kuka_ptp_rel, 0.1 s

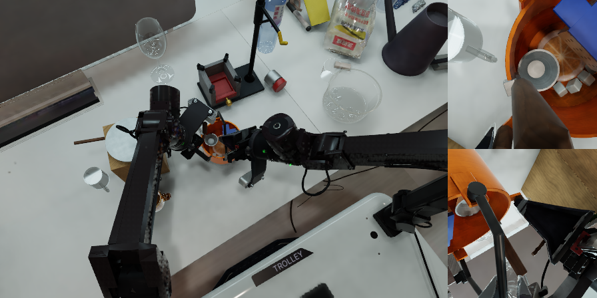R joints 42 90 52 9 8 -140, 358 -18 140, 70 49 -52, -17 83 53, 6. L joints -29 122 108 -57 12 39, 416 56 77, 14 -31 -94, -93 -37 -2, 13. Camera 117 126 771, 32 -18 -93, -48 -87 1

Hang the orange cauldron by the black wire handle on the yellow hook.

R: PTP_REL {A1 0.03, A2 -0.06, A3 -0.12, A4 0.14, A5 0.11, A6 0.15}
R: GRIP(0.0)
L: PTP_REL {A1 0.01, A2 0.06, A3 0.11, A4 -0.05, A5 0.00, A6 -0.03}
L: GRIP(0.0)
